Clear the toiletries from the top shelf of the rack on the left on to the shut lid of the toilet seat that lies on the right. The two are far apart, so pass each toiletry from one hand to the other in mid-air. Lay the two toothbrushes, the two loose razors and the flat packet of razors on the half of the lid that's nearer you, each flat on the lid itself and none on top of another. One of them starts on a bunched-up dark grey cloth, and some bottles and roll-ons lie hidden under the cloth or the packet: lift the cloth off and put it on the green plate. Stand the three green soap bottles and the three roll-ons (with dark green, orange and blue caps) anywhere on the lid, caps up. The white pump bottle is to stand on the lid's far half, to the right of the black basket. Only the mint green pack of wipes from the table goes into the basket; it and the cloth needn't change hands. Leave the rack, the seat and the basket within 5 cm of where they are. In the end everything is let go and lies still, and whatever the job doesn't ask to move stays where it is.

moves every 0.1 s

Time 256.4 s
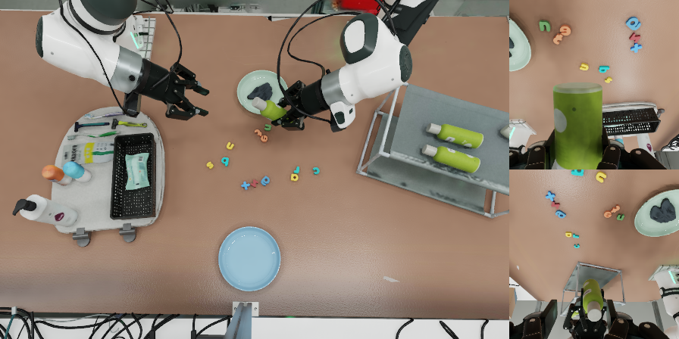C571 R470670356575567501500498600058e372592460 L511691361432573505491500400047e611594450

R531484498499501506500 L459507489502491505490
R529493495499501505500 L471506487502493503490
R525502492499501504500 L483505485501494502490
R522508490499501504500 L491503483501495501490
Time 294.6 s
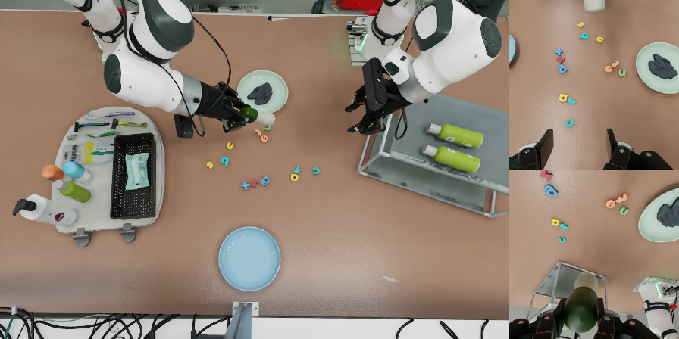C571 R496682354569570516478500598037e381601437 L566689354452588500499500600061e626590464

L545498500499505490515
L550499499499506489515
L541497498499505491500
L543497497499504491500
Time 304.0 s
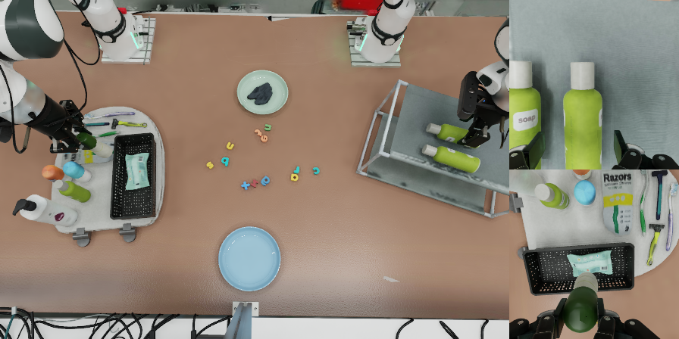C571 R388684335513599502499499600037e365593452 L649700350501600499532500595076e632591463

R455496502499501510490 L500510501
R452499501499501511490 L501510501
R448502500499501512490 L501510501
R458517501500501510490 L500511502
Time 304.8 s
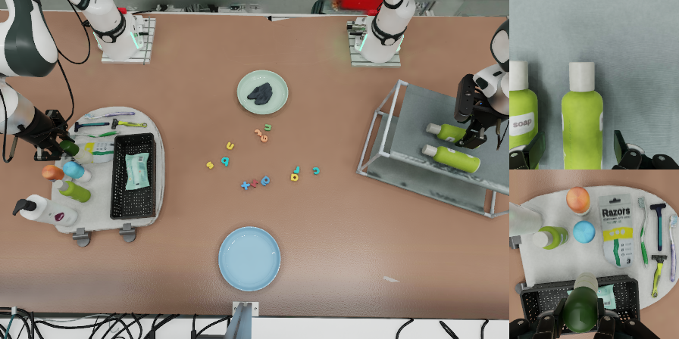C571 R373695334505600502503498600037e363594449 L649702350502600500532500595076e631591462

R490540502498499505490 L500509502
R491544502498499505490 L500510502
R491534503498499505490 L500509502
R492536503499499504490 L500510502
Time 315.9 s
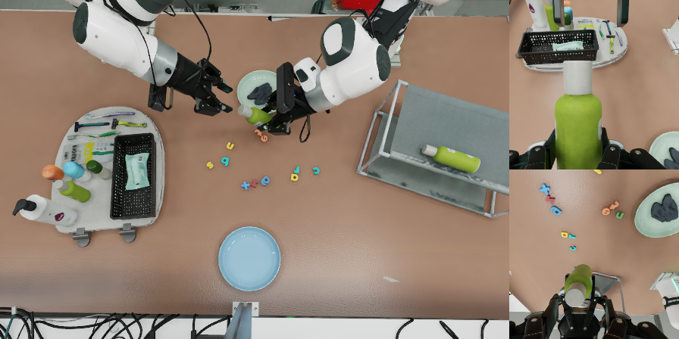C571 R484672359568573501499499600055e376593455 L502694356429571501501499600047e604597448

R511500490500503495500 L501498501
R508499490500503495500 L502496502
R507498491500503495500 L503496503
R507498491500503495500 L503497503
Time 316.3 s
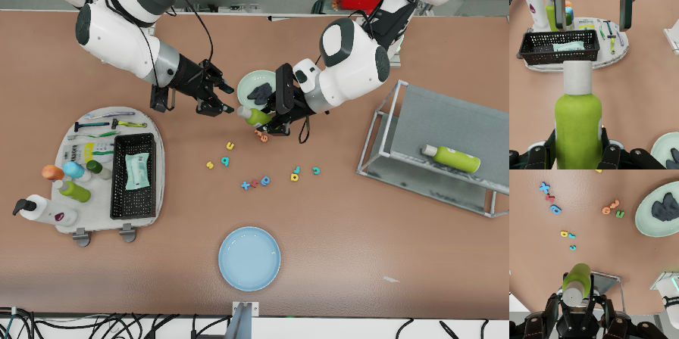C571 R485672358568573501499499600055e376593454 L502694355429571501501500600047e604597448

R506498491499503495500 L502497504
R505499492499502496500 L502497504
R503500495 L502497504
R502500497 L502497504
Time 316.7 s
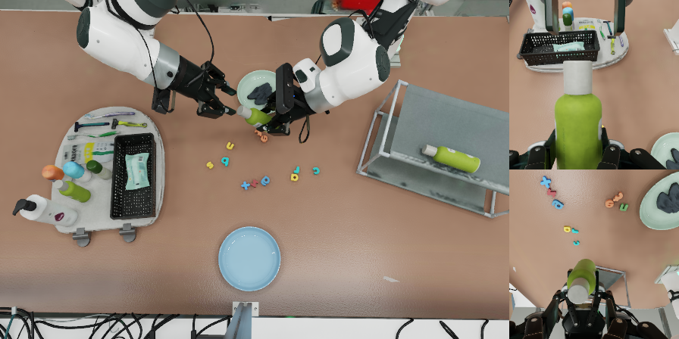C571 R486672357571570499502499600055e376594454 L502693355429571501501500600047e604597448

L503498504
L503500504
L503501504
L502502503
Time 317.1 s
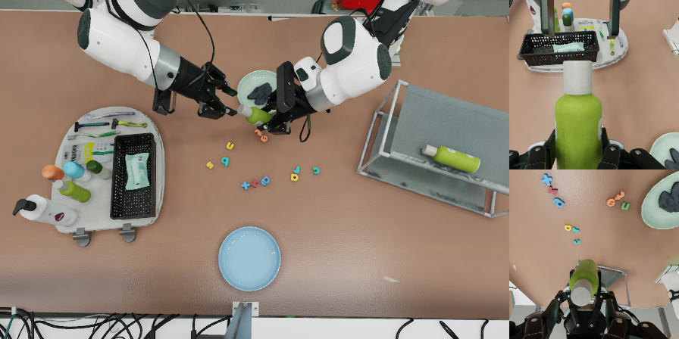C571 R487672356571570499502500600055e376594453 L503693356429571501501500600047e604596449

L501501502
hold
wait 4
R505506501
R510511501
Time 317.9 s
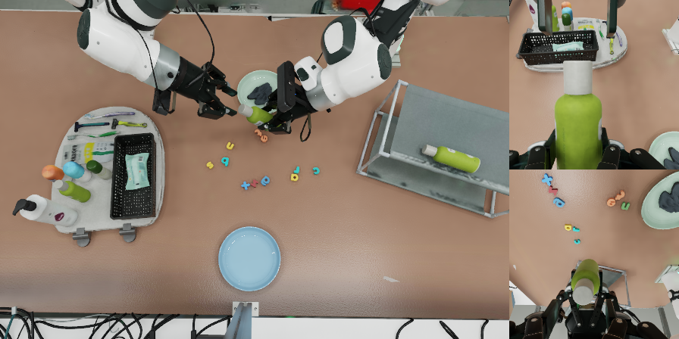C571 R487672356571570499501500600055e376594453 L503693356429571501501500600047e605596449

R513515500501499501500
R512514500
R512513498
R511511496
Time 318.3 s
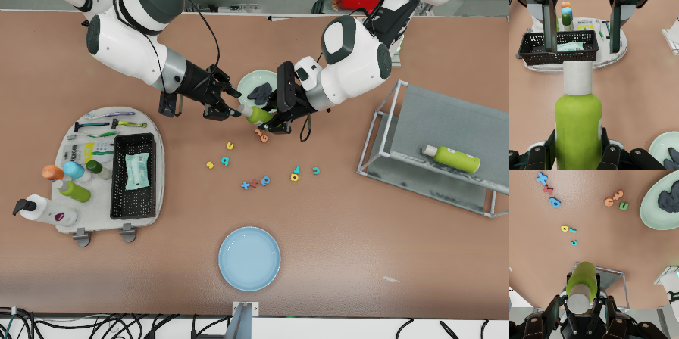C571 R490675357571570501501498600055e377595451 L503693357429571501501500600047e605596449

R511510496
R511509497
R512509498
R512509498
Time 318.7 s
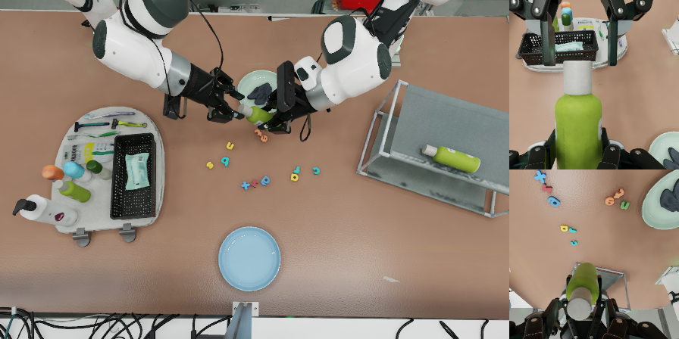C571 R492677357571570501501498600055e378595449 L503693357429571501501500600047e605596449

R511509498
R508507498
R506505498
R505503498
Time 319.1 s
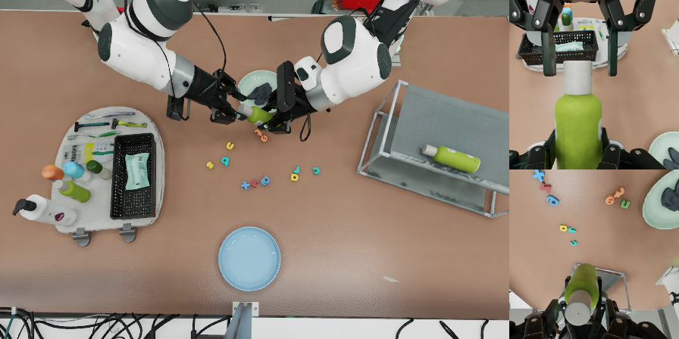C571 R493679357571570501501498600055e379596448 L503693357429571501501500600047e605596449

R504502498
R504502498499500500460
R503503499499500501460
R502503499499500501460
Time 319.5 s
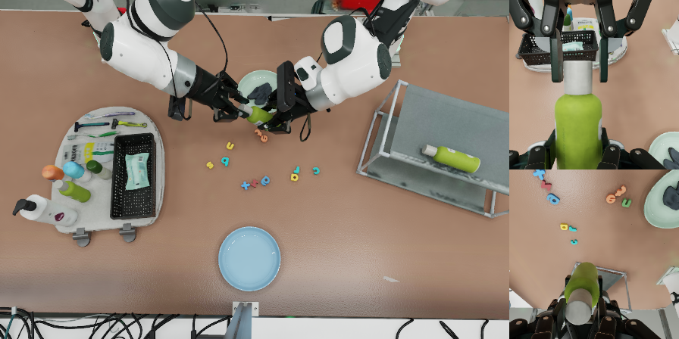C571 R494679356571570500501499600033e379596447 L503693357429571501501500600047e605596449

R500502499500500501461
R500502501500499501473
R500502501500499501473
R500502501500499501473
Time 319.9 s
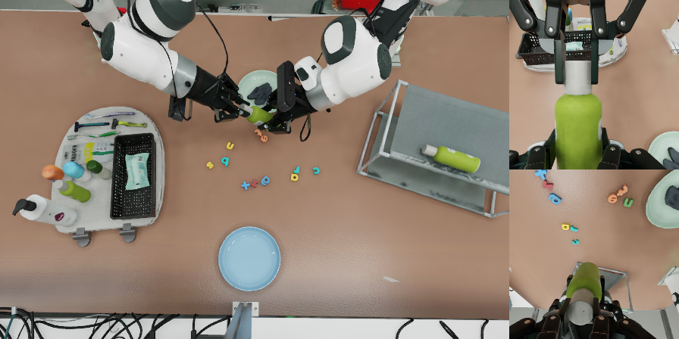C571 R494679356571570499501499600027e380596447 L503693357429571501501499600047e605596449

R499502501
R499502501
R499502501
R499502501
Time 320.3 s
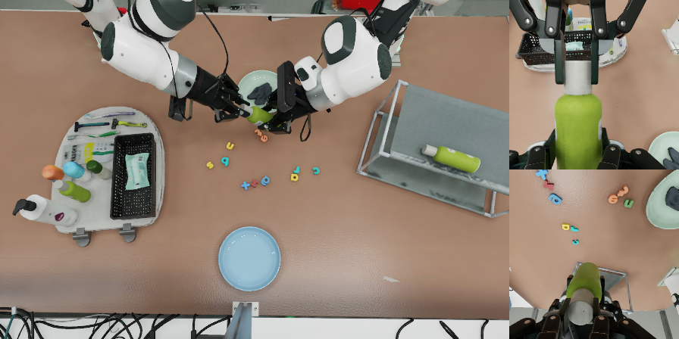C571 R494679356571570499501500600027e380596447 L503693357429571501501499600047e605596449

R499502501
R499502501
R499502501
R499502501
R499502501
R499502501
R499502501
R499502501
R499502501
R499502501
R499502501
R499502501
R499502501
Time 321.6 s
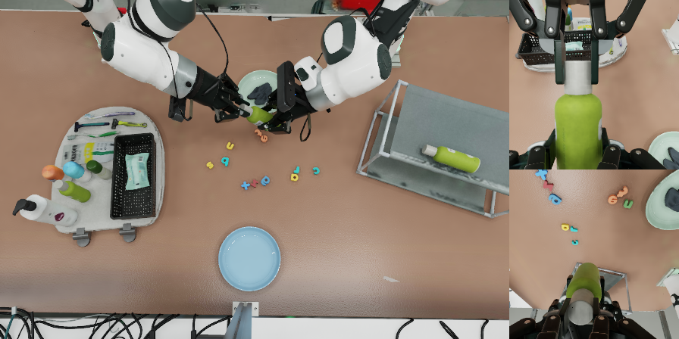C571 R494679356571570500500500600027e380596447 L503693357429571501501499600047e605596449

L500499499499500500523
L500499499499500500523
L499499499499500500523
L500500499500500500517
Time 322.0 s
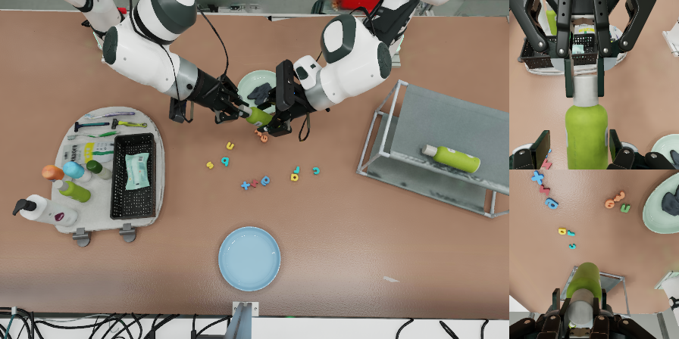C571 R494683357570572502500498600027e380597446 L502690356428570500501501600069e605596449

R502491497 L504507502
R502484496498501498490 L506511504
R502483496498501498490 L506511504
R501486497 L505510504
